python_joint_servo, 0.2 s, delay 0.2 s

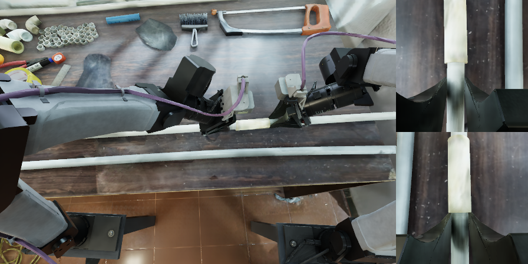R joints -1 109 64 -55 -54 -102, 297 -186 32, -9 81 -58, 99 11 -1, 21. L joints -43 110 61 3 32 29, 283 -61 33, 8 -79 -61, -100 -9 -2, 21. Camera 59 -8 540, 37 5 -93, 5 -100 -3
right.servo_j([-0.010, 1.911, 1.124, -0.955, -0.945, -1.775])
right.gripper.move(0.021)
left.servo_j([-0.746, 1.924, 1.064, 0.060, 0.552, 0.512])
left.gripper.move(0.021)

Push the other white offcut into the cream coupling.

right.servo_j([0.003, 1.904, 1.098, -0.922, -0.908, -1.744])
right.gripper.move(0.000)
left.servo_j([-0.768, 1.968, 1.091, 0.074, 0.542, 0.470])
left.gripper.move(0.000)
